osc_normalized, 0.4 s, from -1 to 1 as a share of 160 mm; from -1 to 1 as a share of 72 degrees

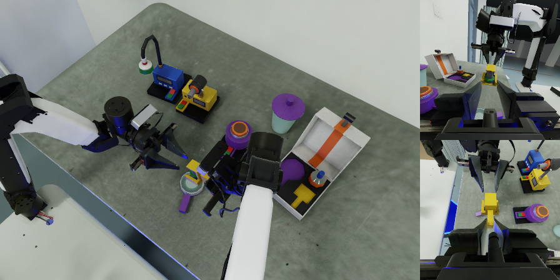R 298 -88 172, -1 59 -81, 100 0 -2, 12. L 296 6 162, 6 -100 -1, -99 -6 16, 34. Camera 80 -241 821, 40 29 -87, 59 -81 0

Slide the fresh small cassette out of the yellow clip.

[0.008, 0.003, -0.009, 0.006, 0.005, 0.001, 1.00, 0.006, -0.012, -0.018, 0.027, -0.058, -0.027, 0.28]
